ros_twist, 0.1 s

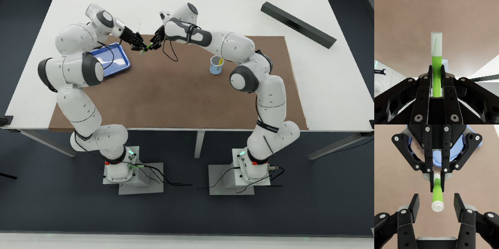R 591 212 234, 5 70 -71, 100 -8 -1, 55. L 595 251 201, -5 -71 -71, 100 -7 0, 15. Camera -318 -5 1105, 41 0 -91, 0 -100 0

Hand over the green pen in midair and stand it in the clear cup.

right_twist: {linear: {x: 0.000, y: 0.000, z: 0.000}, angular: {x: 0.00, y: 0.00, z: 0.00}}
right_gripper: {position: 0.055}
left_twist: {linear: {x: 0.000, y: 0.000, z: 0.000}, angular: {x: 0.00, y: 0.00, z: 0.00}}
left_gripper: {position: 0.000}
